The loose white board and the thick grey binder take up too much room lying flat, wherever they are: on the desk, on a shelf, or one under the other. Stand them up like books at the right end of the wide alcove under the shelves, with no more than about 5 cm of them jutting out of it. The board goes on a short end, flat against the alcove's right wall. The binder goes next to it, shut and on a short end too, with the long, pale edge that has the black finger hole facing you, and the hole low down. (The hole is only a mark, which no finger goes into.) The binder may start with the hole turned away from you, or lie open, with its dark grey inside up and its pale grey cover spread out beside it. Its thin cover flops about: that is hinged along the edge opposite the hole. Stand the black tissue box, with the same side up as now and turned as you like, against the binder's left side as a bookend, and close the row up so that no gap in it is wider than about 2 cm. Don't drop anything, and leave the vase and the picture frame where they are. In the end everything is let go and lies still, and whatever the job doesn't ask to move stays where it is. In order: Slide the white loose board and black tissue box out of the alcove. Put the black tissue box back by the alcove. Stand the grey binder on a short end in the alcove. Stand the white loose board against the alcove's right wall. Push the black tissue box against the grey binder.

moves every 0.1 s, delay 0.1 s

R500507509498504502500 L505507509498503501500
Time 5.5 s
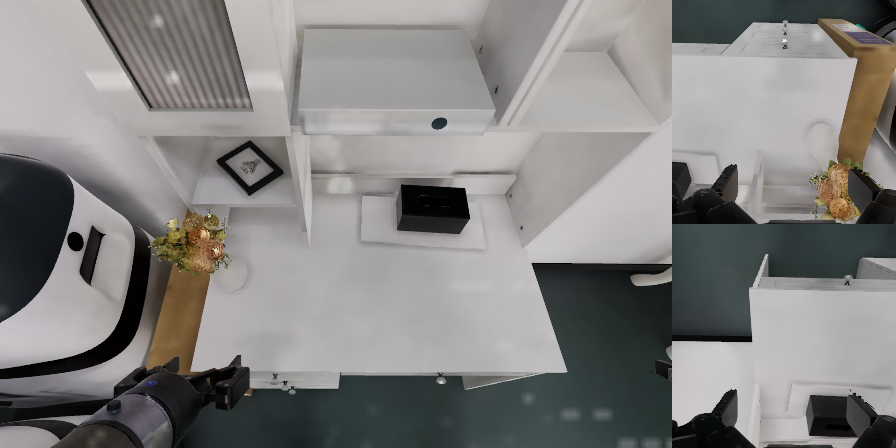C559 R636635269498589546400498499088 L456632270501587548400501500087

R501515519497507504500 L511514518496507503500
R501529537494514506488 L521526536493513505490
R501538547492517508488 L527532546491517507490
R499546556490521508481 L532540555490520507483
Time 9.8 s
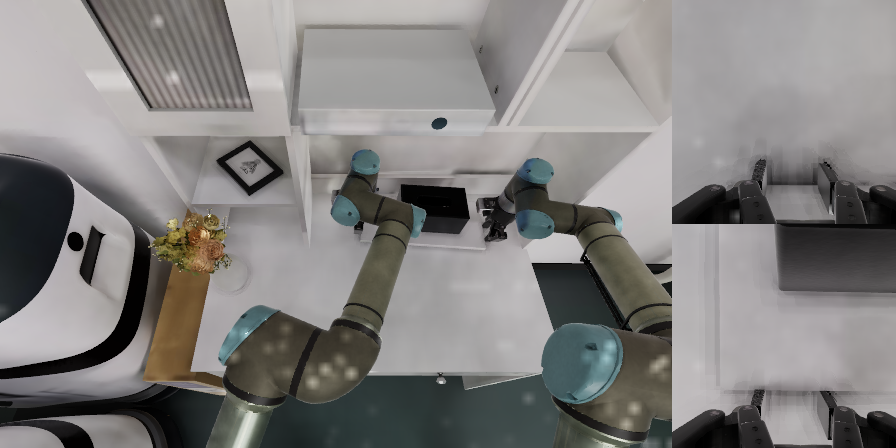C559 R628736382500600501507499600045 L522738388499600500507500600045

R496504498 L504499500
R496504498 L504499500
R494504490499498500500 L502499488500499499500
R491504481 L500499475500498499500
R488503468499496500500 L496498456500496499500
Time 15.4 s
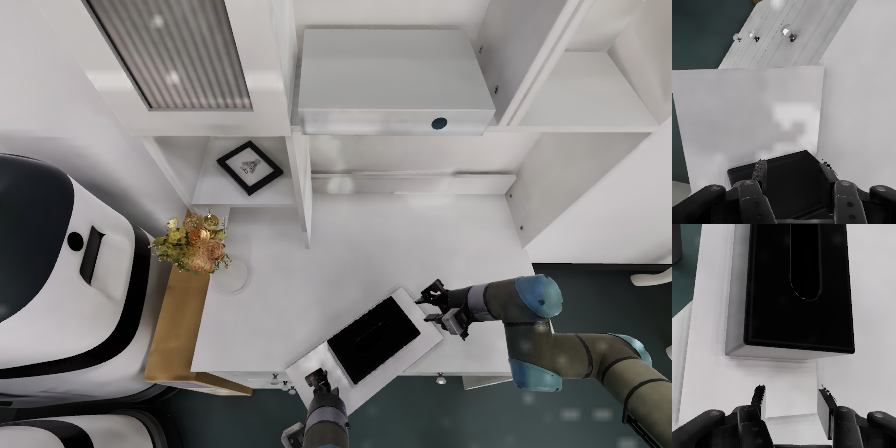C559 R560711311454587518449458575045 L499711269499587549448458574045

R495509500 L501508506
R489517500 L503517512
R482526500 L505525518
R480527499 L506526518
R481520496 L508519516
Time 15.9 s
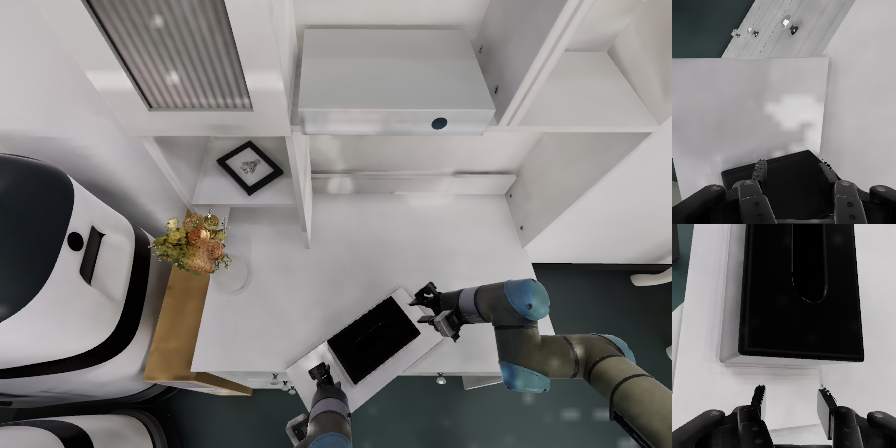C559 R555718311454587518449458575045 L501718274499587549448458574045

R483512493 L511510514
R490505494 L508503508
R495503497 L503501504
hold
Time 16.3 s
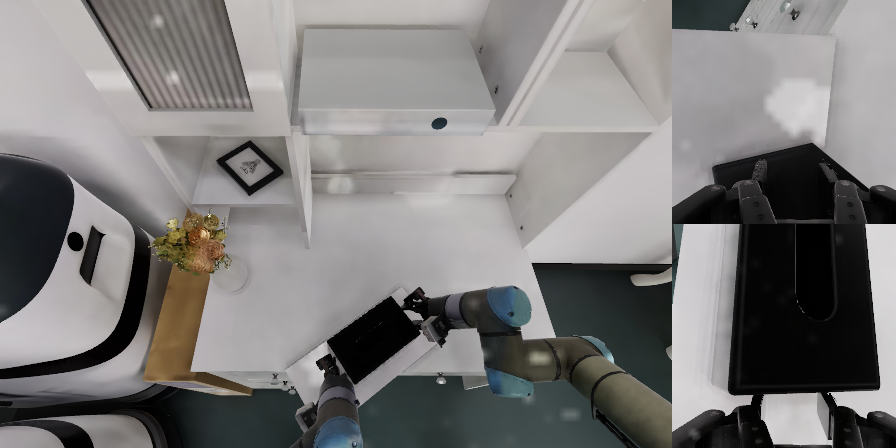C559 R551721310454587518449458575045 L504721277499587549448458574045

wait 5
L500500500
L501500500
R499501500 L502500500
R498501499 L502500501
R498500499 L502500501
R497500499 L502500501
R497497498 L503496501
R497493498 L503493501
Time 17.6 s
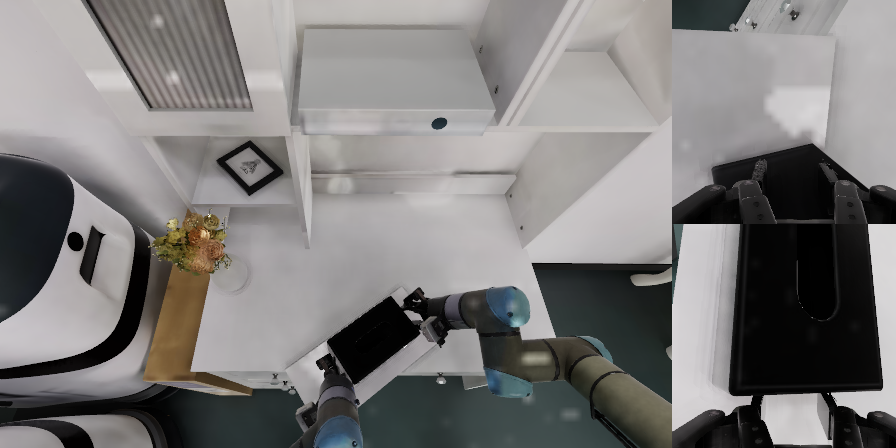C559 R551721310455587518449458575045 L504721278499587549448458574045

R498488498 L503487501
R498484499 L504483502
R498487501 L504486503
R498492501 L504492503
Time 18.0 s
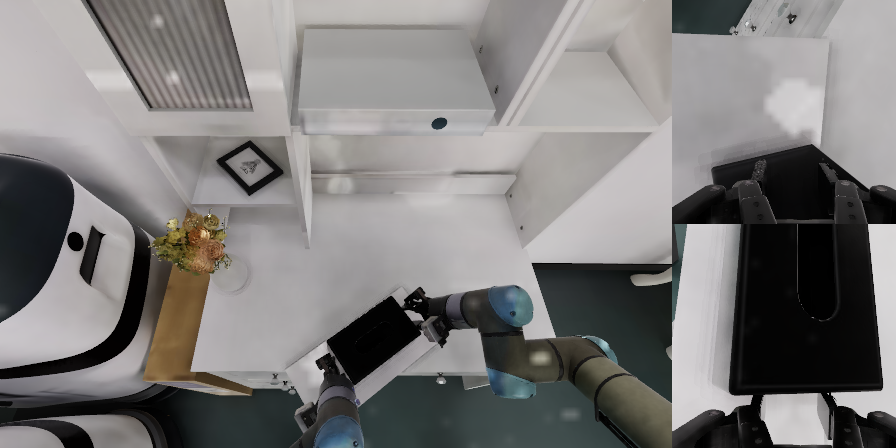C559 R551717309455587518449458575045 L504718277498588548448458575045

R497497501 L504496502
R497497500 L504496502
R497497501 L503496502
R497497500 L503497502
R497497500 L503497502
R497497500 L503497502
R497498500 L503497502
R497498500 L503497502
R497497500 L503497502
R497497500 L503497502
R505497509500501501500 L509497515501503499500
R513497518500503501500 L514496527501505499500
R525497533500507501500 L524495548501508499500
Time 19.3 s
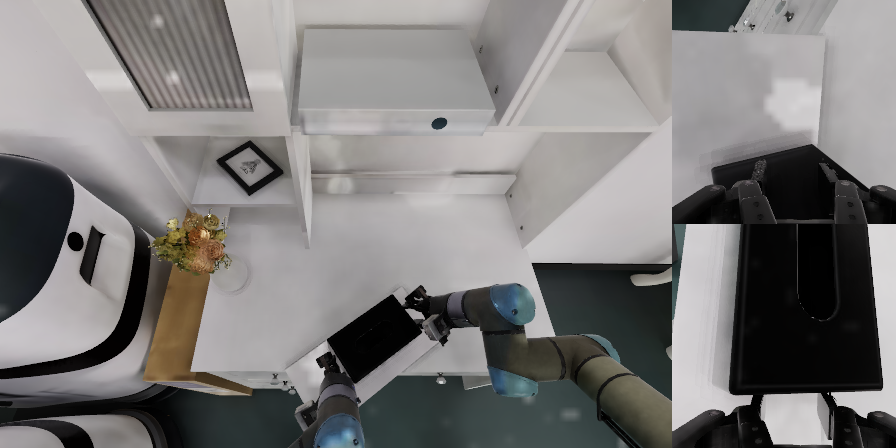C559 R553717312455587519450458576045 L505717281500587548451458576045

R530498540500509500500 L528495557501509499500
R536498547500510500500 L533496567501511499500
R536498547500510500500 L534496568501511498500
R537497547500510501500 L535495569501511498500
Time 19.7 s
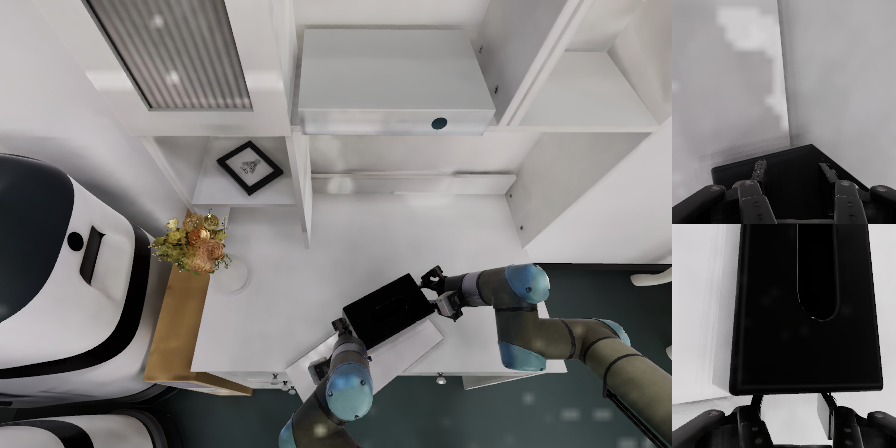C559 R566717327458588524460458581045 L515717303506587548460458581045

R536497547500511501500 L535495568501511499500
R535498546500511501500 L536495569501511499500
R534498546500511501500 L536496568500511499500
R534498546500510501500 L536496568500511499500
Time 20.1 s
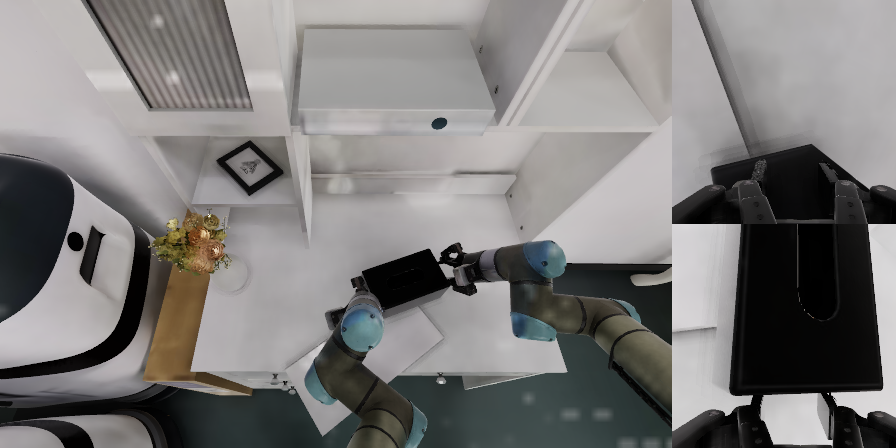C559 R580716344462587530472458586045 L526717327512588547471458586045

R533498546500510501500 L537495568501512499500
R533498547500510500500 L538496568501512499500
R533498546500510500500 L538495568501511498500
R532498547500510501500 L539495568500511499500
